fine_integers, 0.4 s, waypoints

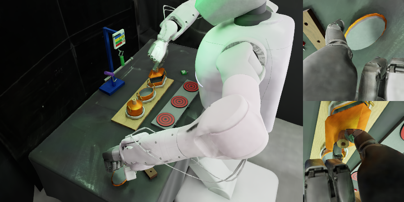R 429 -101 121, 22 -9 -97, -33 -94 1, 17, tips -42 -83 196, -40 -108 195, -24 -79 95, -4 -82 90, 15 -87 80. L 304 512 69, 1 26 -97, 100 -3 0, 92, tips -60 47 196, -60 156 196, -25 78 98, -4 80 93, 15 85 83. Camera -16 879 870, 32 -66 -68, -90 -43 -2
42941,-10072,12136,30269,-5074,3612,1711,-4191,-8270,19615,-4017,-10811,19531,-2380,-7932,9534,-400,-8152,9033,1499,-8701,8047,30414,51244,6948,-21163,-20483,-2754,9165,-6001,4723,19645,-5991,15614,19572,-2527,7829,9774,-401,7985,9322,1480,8469,8287

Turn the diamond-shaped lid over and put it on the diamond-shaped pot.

42945,-10238,11648,30146,-5338,3466,0,-4190,-8273,19614,-4008,-10786,19521,-2381,-7935,9531,-397,-8147,9039,1499,-8701,8047,30420,51214,6936,-21169,-20493,-2748,9375,-5997,4744,19650,-5977,15582,19582,-2522,7821,9784,-408,7997,9307,1480,8469,8287
